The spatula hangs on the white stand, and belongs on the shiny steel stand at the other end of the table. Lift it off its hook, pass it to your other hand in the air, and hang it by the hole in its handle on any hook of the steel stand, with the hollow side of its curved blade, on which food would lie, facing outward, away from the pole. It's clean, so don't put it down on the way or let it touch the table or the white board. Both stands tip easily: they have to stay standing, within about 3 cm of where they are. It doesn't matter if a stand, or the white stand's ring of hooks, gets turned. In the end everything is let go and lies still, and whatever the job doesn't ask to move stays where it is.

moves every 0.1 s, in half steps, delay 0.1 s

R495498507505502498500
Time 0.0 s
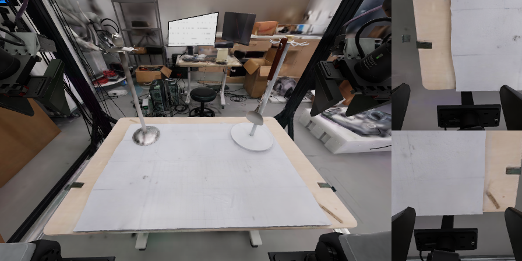C541 R588546321500589546600500499087 L410544320501589546600499499087

R490498513510506498500
R480494528522512494494
R470486542533518488494
R466472551547526485490
R469460559557532483494
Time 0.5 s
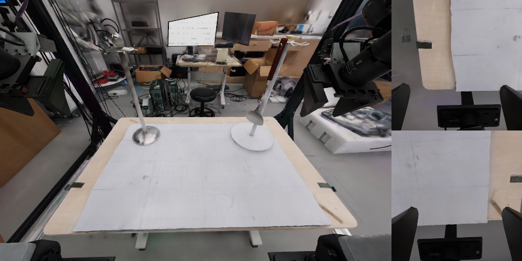C541 R583548326503586551600498497081 L410544320501589546600499499087

R475456565561538484491
R478454569562540482494
R481452572563542483491
R482448570565542484494
R485442567567542485492
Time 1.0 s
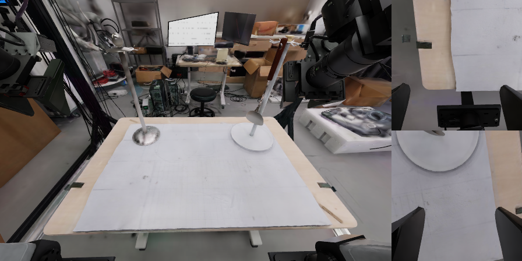C541 R573548336520568570598489483067 L410544320501589546600499499087

R485436563568542487495
R484432560570542488494
R484432558570542488500
R483438556567542489500
R486446550560540490500
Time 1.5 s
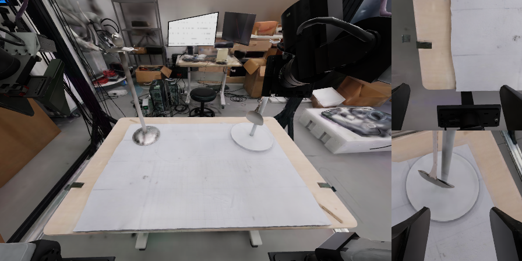C541 R565543347538539584592487464058 L410544320501589546600499499087

R490456539551534493500
R494458530542530492500
R497458523537526494500
R495464517531522493500
R495472513526518496500
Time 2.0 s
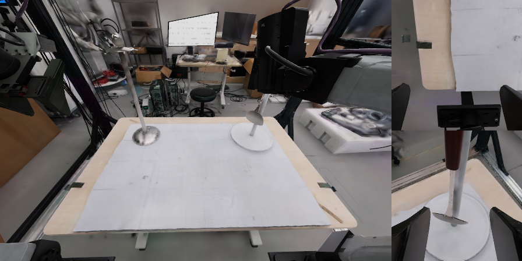C541 R560539354551515585586494449058 L410544320501589546600499499087

R496478509522516494500
R498482506517514496500
R496486505515512495500
R493486506515512495500
R494490504512510496500
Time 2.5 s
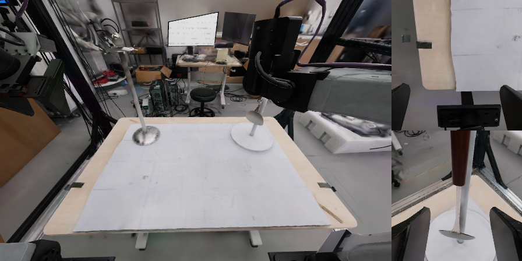C541 R559536357557504582582498443058 L410544320501589546600499499087

R496494500508508497500
R500494496505506498500
R500496494503506499500
R498502495
R498504495
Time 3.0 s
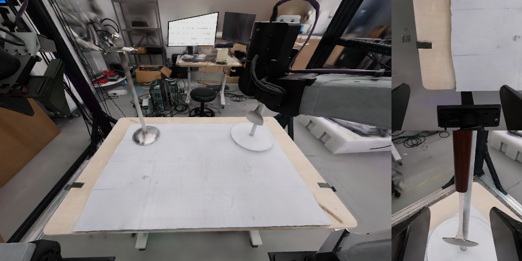C541 R559535358559500581581500441058 L410544320501589546600499499087

R497504497
R501504498
R500504500
hold
hold
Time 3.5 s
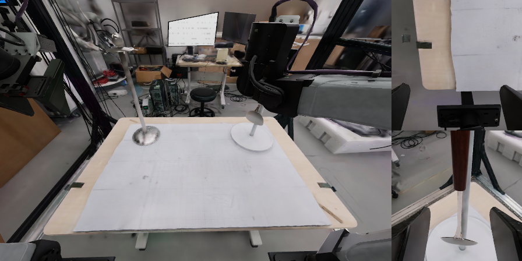C541 R558535357560499580580499440058 L410544320501589546600499499087

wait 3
R505500509500502500500
R513500516500506500500
R525500534500514500488
R536492543502520501488
R544480544506522502493
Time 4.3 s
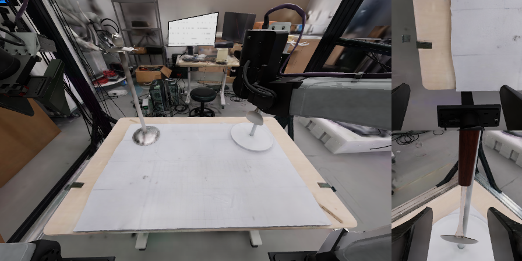C541 R558538360562501578578496438050 L410544320501589546600499499087

R546472536507520503493
R539468527509514504493
R533470525508512506495
R530472521507510505500
R528474520507508503500
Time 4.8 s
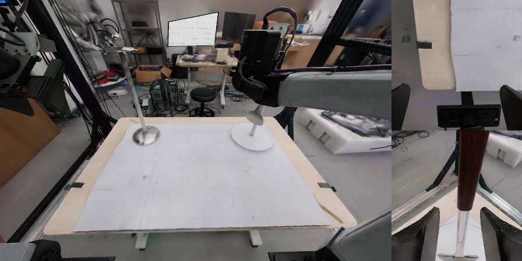C541 R564538367569500573573496431039 L410544320501589546600499499087

R526480515506508502500
R526484515504506502500
R525480517506504502500
R524476516505504504500
R518474514507502505500
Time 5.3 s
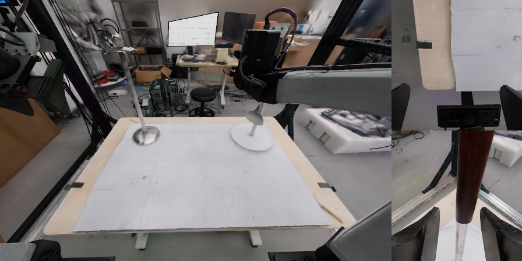C541 R566539369571500571571495429039 L410544320501589546600499499087

R512476512506500502500
R511484509
R511484509
R511484509
R510484508
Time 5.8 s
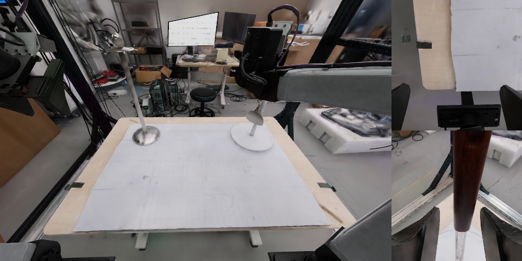C541 R568537369572500569569497428039 L410544320501589546600499499087

R504488506
R498494504
R497500503
hold
hold
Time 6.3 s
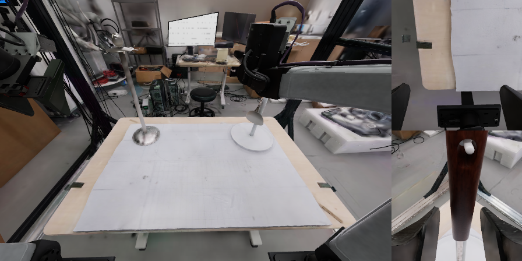C541 R569536370572499569569499428039 L410544320501589546600499499087

hold
hold
R500500500500500500462
R500500500500500500462
R501500498500502500481
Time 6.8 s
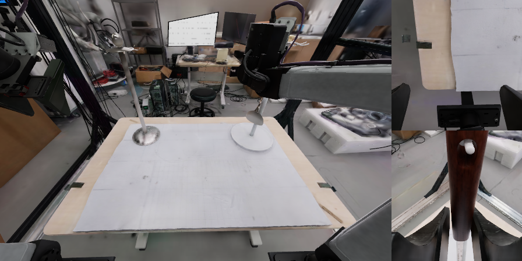C541 R569536370572499570570499428018 L410544320501589546600499499087

R501500498500502500486
R501500498500502500486
R501500498500502500486
R499498497
R499496497
R495492496
R492490492
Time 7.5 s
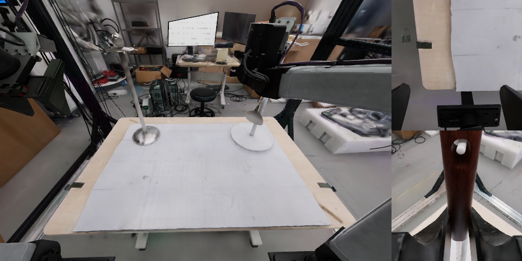C541 R568536371572499570570498428016 L410544320501589546600499499087

R485488483
R482488475
R473486467
R463484459
R453484452502492501490 L506498500501504498500
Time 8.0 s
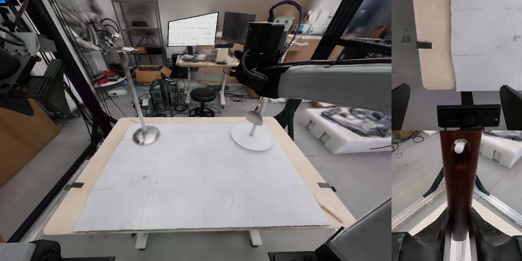C541 R568535370572500569569498428016 L410544320501589546600499499087

R446484447502486501490 L512496503503506497500
R445488455500472500490 L528492505508514492500
R447492467500464500490 L544488510512522488500
R452490480499454502490 L560484512518530484500
R448484489503446503490 L568478513521534481500
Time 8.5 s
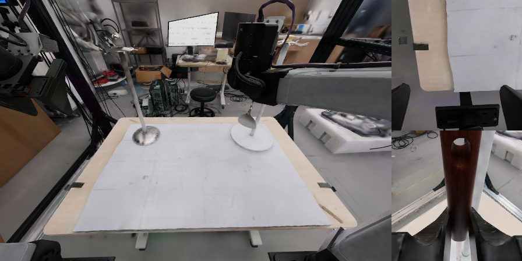C541 R557536365563500577577496437016 L412545321505588547600497495087

R440480488505440504490 L573472513526536480495
R432480487506438507490 L573466513528536479495
R426482486506436507490 L575464512528536479495
R422482485506436507490 L575464512528538479500
R420480480506434507490 L576462510528538479500
